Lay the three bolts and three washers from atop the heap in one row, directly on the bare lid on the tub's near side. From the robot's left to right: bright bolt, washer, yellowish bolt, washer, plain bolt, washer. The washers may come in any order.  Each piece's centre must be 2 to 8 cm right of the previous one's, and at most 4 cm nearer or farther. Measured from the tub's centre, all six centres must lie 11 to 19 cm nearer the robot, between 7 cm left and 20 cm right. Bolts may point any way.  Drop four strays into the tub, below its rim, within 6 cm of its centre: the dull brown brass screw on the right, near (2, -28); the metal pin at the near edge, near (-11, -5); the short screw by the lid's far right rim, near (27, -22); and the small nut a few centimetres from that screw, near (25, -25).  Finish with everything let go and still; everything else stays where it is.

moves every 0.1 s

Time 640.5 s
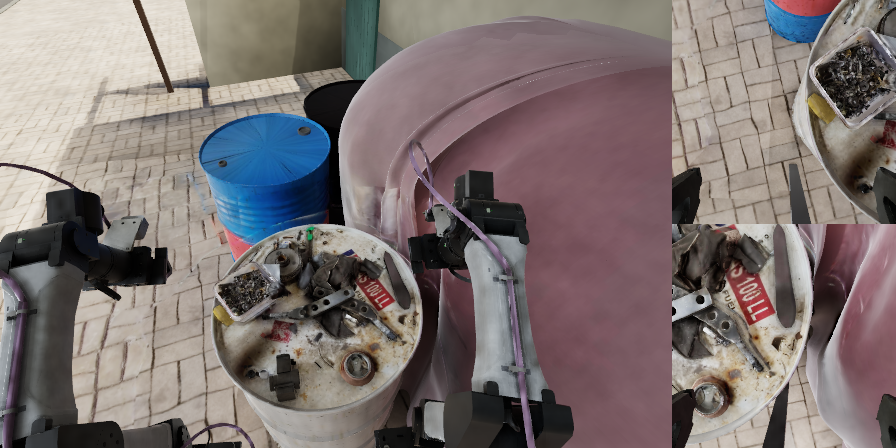C546 R551637353495590544600502508090 L403634346495587548600501509090

L507512505498497499460
L515524510496494498460
L516527510495493497460
L515530512495489496474
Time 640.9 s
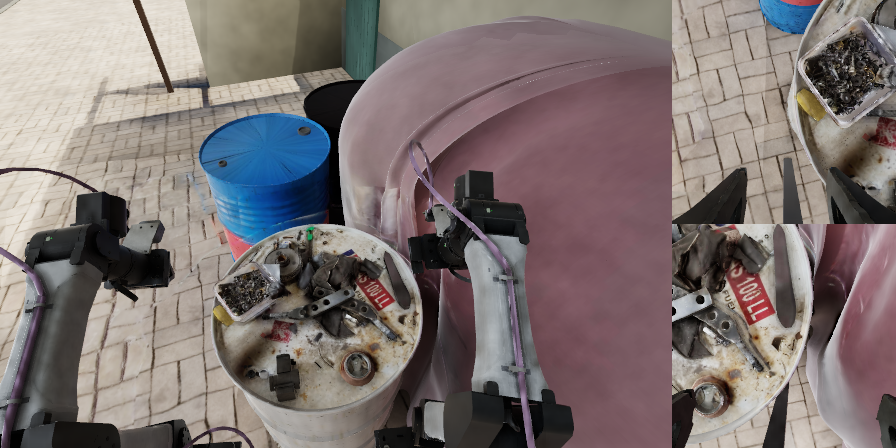C546 R551637353495590544600502508090 L408641348496590544600499510035

L514530514495485496484
L518535515493484495500
L519537516492483495500
L518537516492481495500
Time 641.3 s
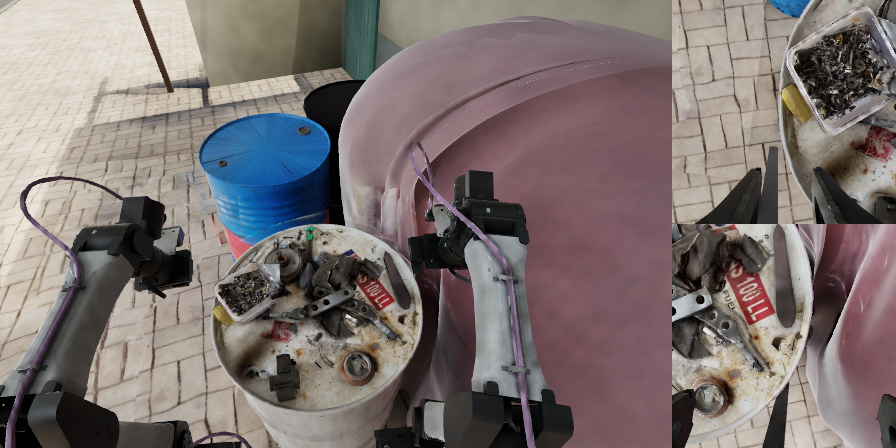C546 R551637353495590544600502508090 L415652352496593536598496521026

L518536515493481495500
L518536515493481495500
L518537514493481495500
L519537514492482495500
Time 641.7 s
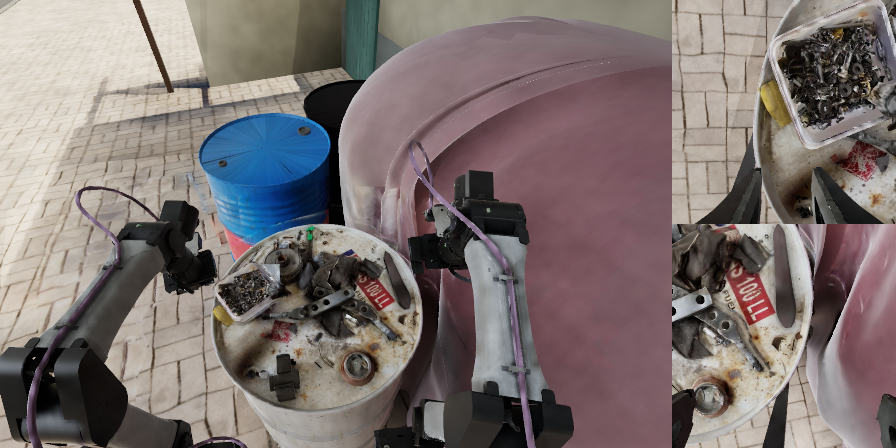C546 R551637353495590544600502508090 L422663358496596528593493535026

L519538513492482495500
L520538513491482495500
L520538512491482495500
L520538511491482495500
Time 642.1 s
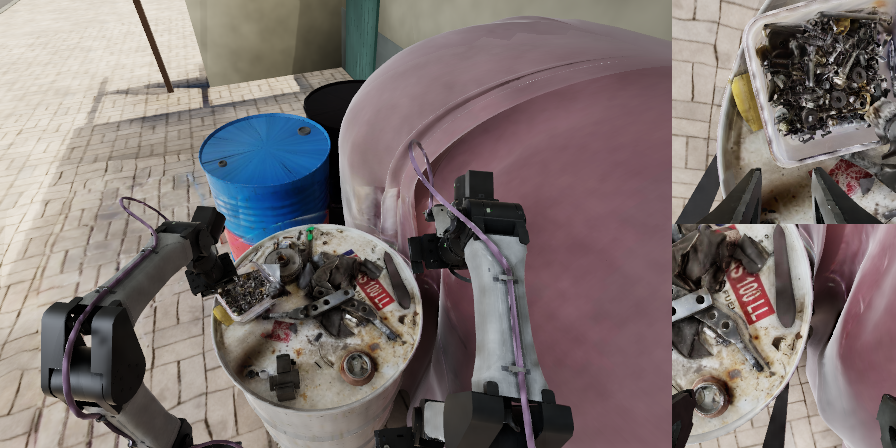C546 R551637353495590544600502508090 L428676362497598518587493550026

L520536512492483494500
L520532512493484494500
L515521510495487495500
L511518507496489496500
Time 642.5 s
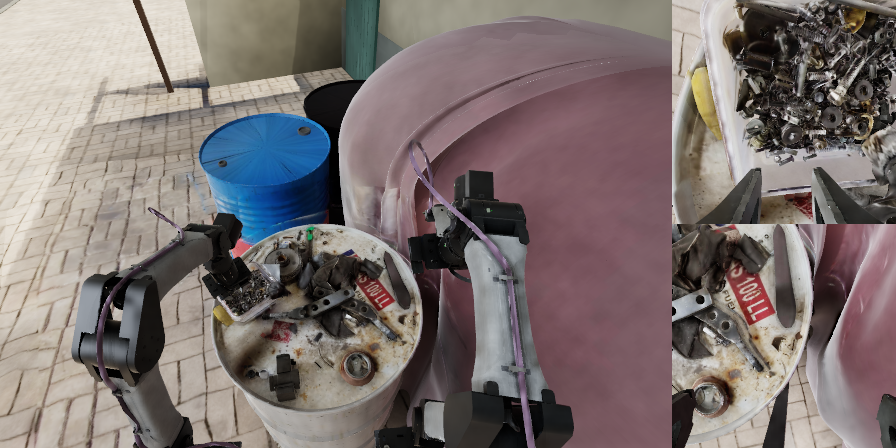C546 R551637353495590544600502508090 L433687366499599511579494561026

L507516503497491496500
L506517501497493497500
L505518499496494497500
L504519496495495498500
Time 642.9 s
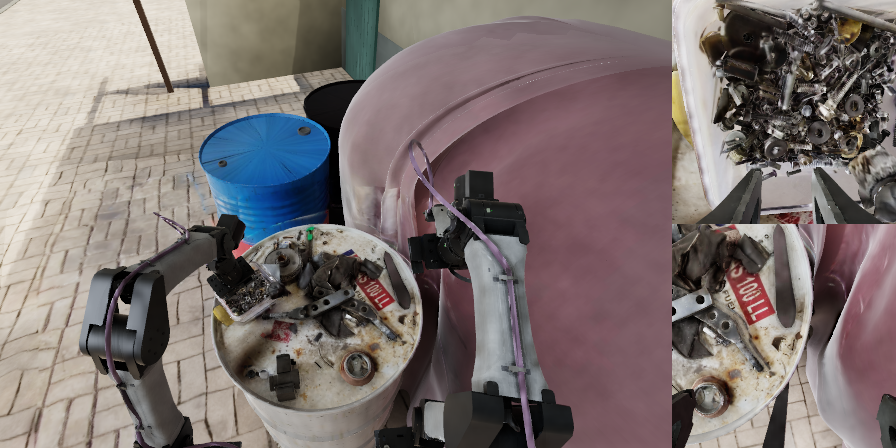C546 R551637353495590544600502508090 L434691369501599511575491566026

L503518493494495498500
L502517492494496499500
L502516492494496499500
L501516492494497499500
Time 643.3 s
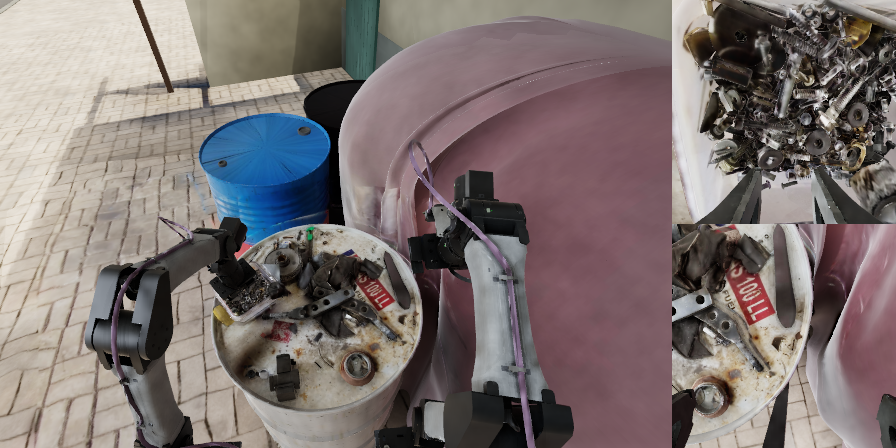C546 R551637353495590544600502508090 L435694369502599510573491568026

L501516491494497499500
L501513491494497499500
L500510491494498499500
L500508491495498500500
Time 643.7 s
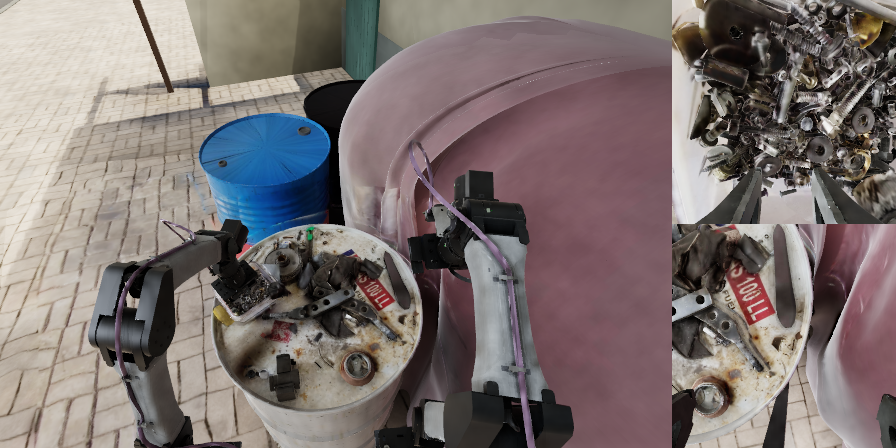C546 R551637353495590544600502508090 L435696369503600509572491569026

L500506491495499500500
L500506491495499500500
L499506490495499500500
L499506490495499500500
L500506490495499500500
L500506490495499500500
L500506490495499500500
L499506490495499500500
L499506490495499500500
L499506490495499500500
L500505491495499500500
L500505491495499500500
L499505491495499501500
L499503492496499501500
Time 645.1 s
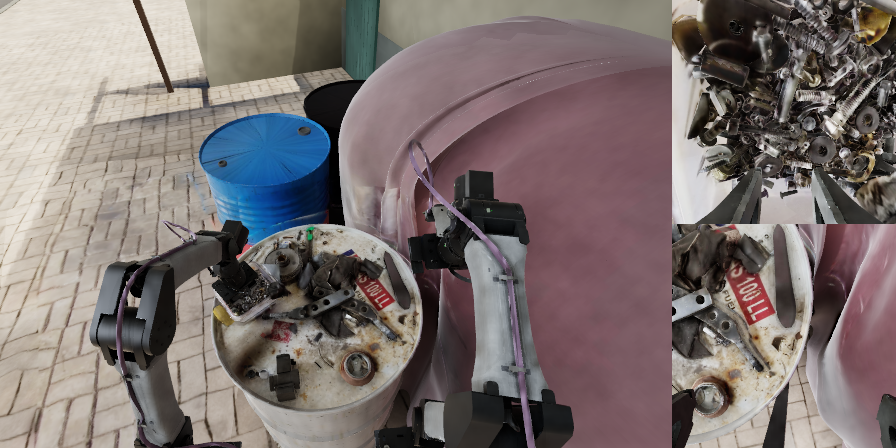C546 R551637353495590544600502508090 L435697369504600508571492570026

L499503493496499501500
L499503493497499501500
L499503493497500500500
L499503493497500500500
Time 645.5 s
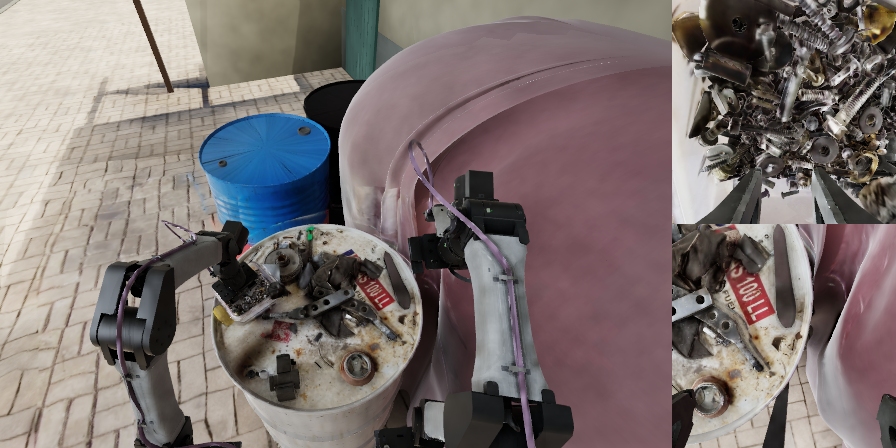C546 R551637353495590544600502508090 L435697369504600508571492570026

L499502494497500500500
L499501494
L499501495
L499501495
L500501495
L500501494
L500501495
L499501495
L499501495
L499501495
L500501495
L500501494
L500501495
L499501495
L499501495
L499501495
L500501495
L500501495
L500501496
L499501496
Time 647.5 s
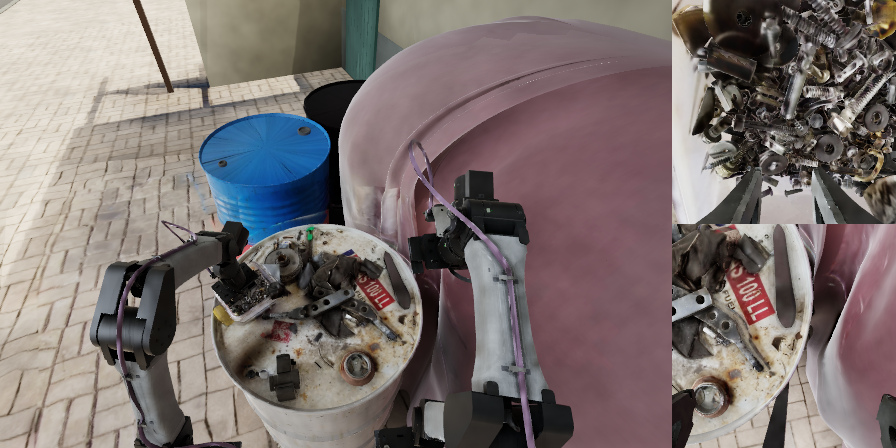C546 R551637353495590544600502508090 L435698368504600507571493570026

L499501497
L499501497
L500501497
L500501497
L500501497
L499501497
L499501497
L500501497
L500501498
L500501498
L500501498
L500501498
L500501498
L500501498
L500501498
hold
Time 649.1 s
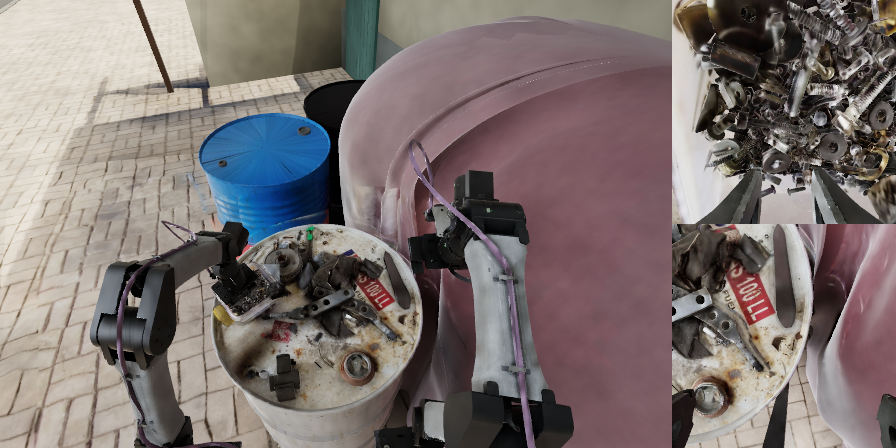C546 R551637353495590544600502508090 L435698367504600505571494570026

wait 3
L501503498499500500500
L502505497497500499500
L502507495496500499500
L502506496497500499500
L501505498498500499500
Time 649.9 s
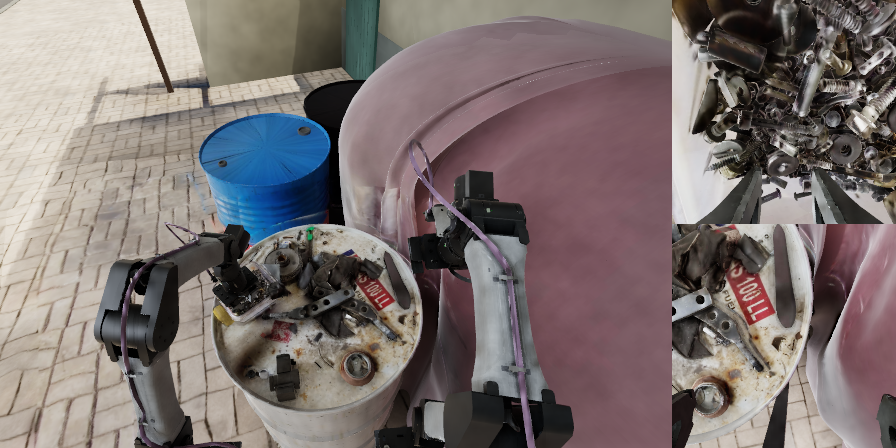C546 R551637353495590544600502508090 L436700366504600502571496570026

L501505499498500500500
L501505499
L500506498
L500505499498500500500
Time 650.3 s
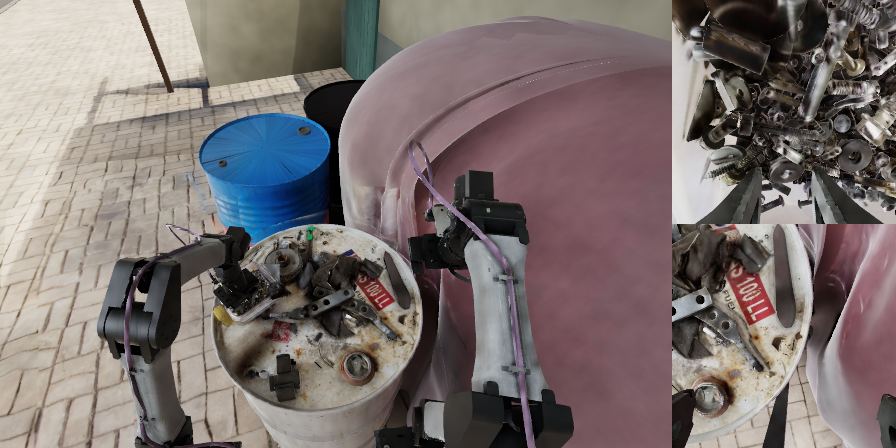C546 R551637353495590544600502508090 L436702365504600499571497570026

L500504499
L500505499
L500505500498500500500
L500503500
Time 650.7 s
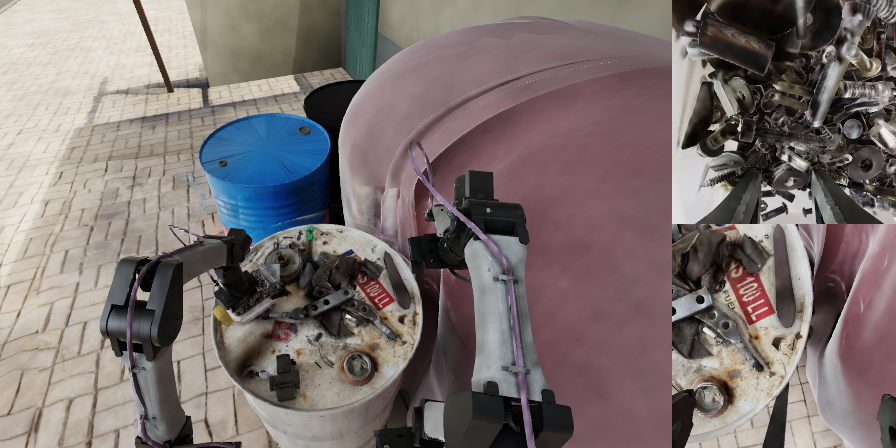C546 R551637353495590544600502508090 L436704364504600497571499570026

L500506499
L500500500
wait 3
L500500500500500500495
L500500500500500500495
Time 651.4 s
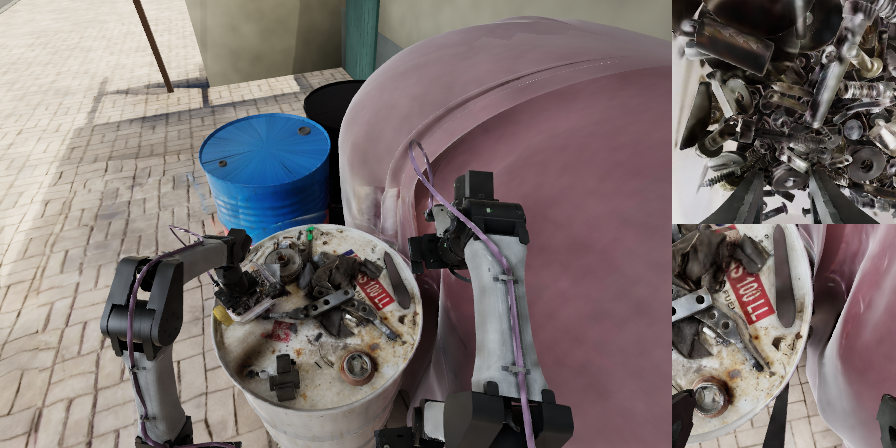C546 R551637353495590544600502508090 L436704364505600497571499570023

L500500500500500500495
L500500500500500500495
L499500500500500500495
L499500500500500501495
